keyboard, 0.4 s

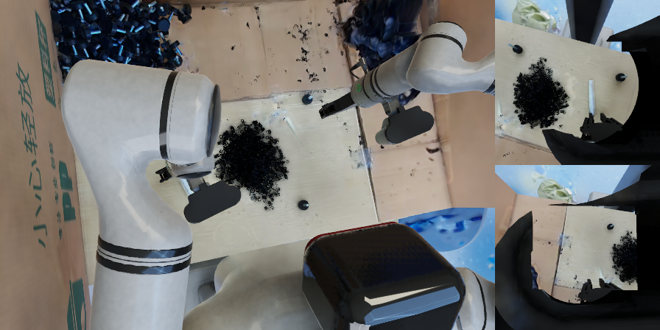R 372 749 203, 0 100 -1, -93 0 -37, 25. L 48 822 72, 0 100 -1, -90 0 -44, 24. Camera 857, 24 97 10, 97 -24 0

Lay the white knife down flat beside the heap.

L> a49 r61 w41 z2
